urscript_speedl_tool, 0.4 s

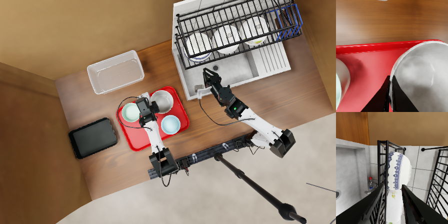R 182 1014 251, -46 26 85, -9 -96 25, 33. L -111 1245 106, 1 91 43, 94 -16 32, 5. Camera 1306, -1 100 5, 100 1 0

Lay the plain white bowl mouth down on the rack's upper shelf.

speedl(in_tool([0.017, -0.059, -0.068, 0.60, -0.52, 0.85]), a=5) # right
rq_move(164) # right
speedl(in_tool([0.034, 0.020, -0.082, 0.00, -0.01, 0.00]), a=5) # left
rq_move(255) # left
